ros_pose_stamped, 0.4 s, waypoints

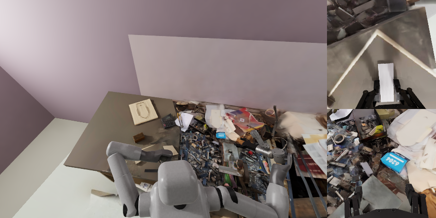R 362 -540 156, 72 40 -57, 49 -87 1, 72. L 240 47 13, 1 0 -100, -85 53 -1, 23. Camera -78 59 1095, 67 -3 -75, -7 -100 -3
right_pose: {position: {x: 0.3622, y: -0.5398, z: 0.1557}, orientation: {x: -0.857, y: -0.227, z: -0.449, w: 0.114}}
right_gripper: {position: 0.0724}
left_pose: {position: {x: 0.2403, y: 0.0473, z: 0.0128}, orientation: {x: -0.484, y: 0.875, z: -0.004, w: 0.002}}
left_gripper: {position: 0.0231}

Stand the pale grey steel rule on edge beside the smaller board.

left_pose: {position: {x: 0.2405, y: 0.0474, z: 0.0118}, orientation: {x: -0.482, y: 0.876, z: -0.001, w: 0.000}}
left_gripper: {position: 0.0168}
